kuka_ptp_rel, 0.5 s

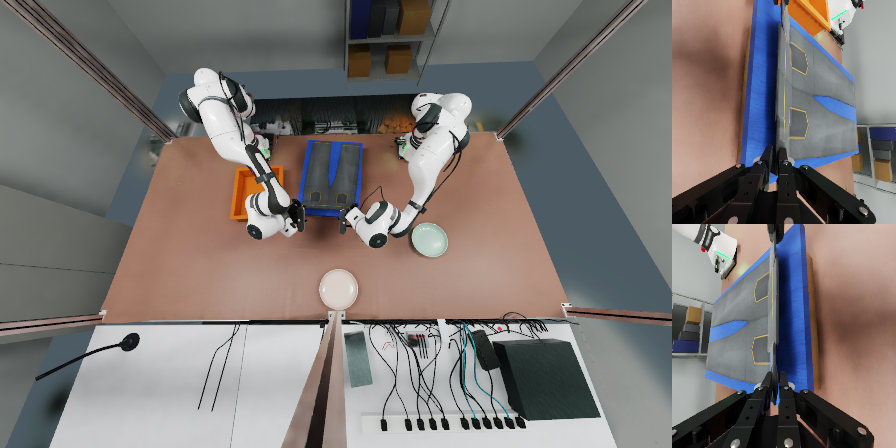R joints 27 34 -5 -97 38 98 -72, 438 -169 136, -61 36 -71, 74 -6 -67, 12. L joints -15 53 -26 -71 -13 92 55, 460 82 134, -66 -25 -71, -74 6 67, 12. Camera 869 25 1051, -34 -2 -94, 0 100 -2

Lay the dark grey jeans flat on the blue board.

R: PTP_REL {A1 0.03, A2 -0.06, A3 -0.03, A4 -0.13, A5 0.03, A6 0.07, A7 -0.07}
R: GRIP(0.0)
L: PTP_REL {A1 0.22, A2 0.02, A3 -0.25, A4 -0.14, A5 0.18, A6 0.08, A7 -0.04}
L: GRIP(0.0)
